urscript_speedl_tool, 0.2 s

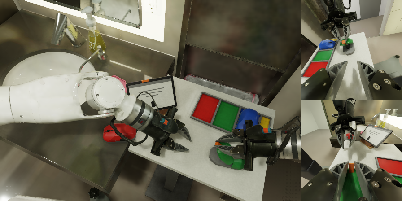R 202 615 266, -84 49 22, 25 -1 97, 12. L 106 629 272, 76 62 -19, -40 22 -89, 28. Camera 705, 0 83 57, 100 0 0

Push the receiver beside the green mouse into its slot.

speedl(in_tool([0.000, -0.001, 0.052, -0.01, -0.71, 0.01]), a=5) # right
rq_move(229) # right
speedl(in_tool([0.051, 0.014, -0.061, -0.02, -0.25, 0.66]), a=5) # left
rq_move(171) # left
